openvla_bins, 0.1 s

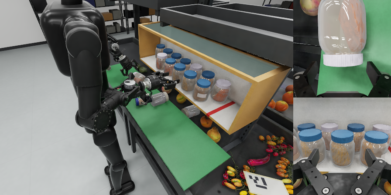R 148 -110 813, 86 -26 44, 51 53 -68, 86. L -101 -189 1230, 52 69 50, -73 67 -16, 86. Camera 769, -1 -78 -63

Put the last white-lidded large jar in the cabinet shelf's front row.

128 128 128 128 128 128 255 131 132 131 128 128 128 255
